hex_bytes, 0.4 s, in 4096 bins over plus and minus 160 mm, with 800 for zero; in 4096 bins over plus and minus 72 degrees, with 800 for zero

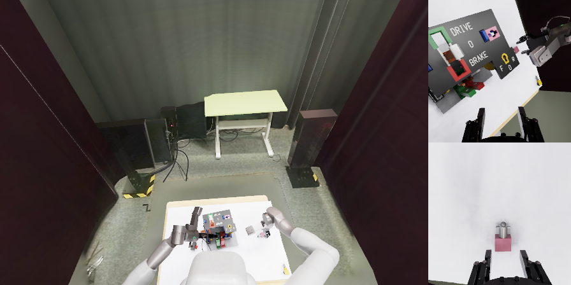R 288 1343 477, 0 100 2, -29 -2 96, 43. L -38 1152 393, 67 71 21, 74 -61 -28, 52. Camera 1386, -2 71 71, 100 3 0

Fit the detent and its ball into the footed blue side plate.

8007FC8AC80080080060A800800800800800800475
